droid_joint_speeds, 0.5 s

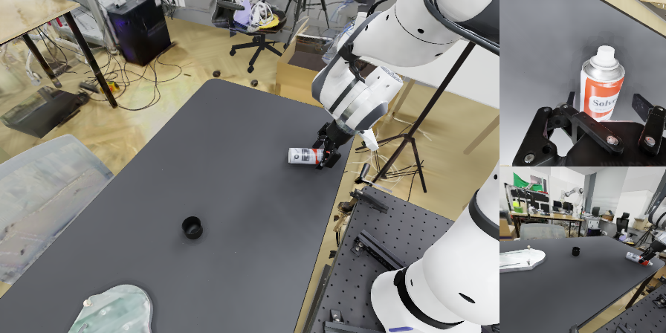R joints -41 23 -6 -139 60 154 -131, 336 -326 28, 30 16 -94, -46 89 1, 87. Camera 247 281 722, 30 -53 -79, -87 -50 0

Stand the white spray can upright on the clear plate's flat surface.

[0.02, 0.00, -0.02, 0.00, 0.01, 0.00, -0.01, 0.00]
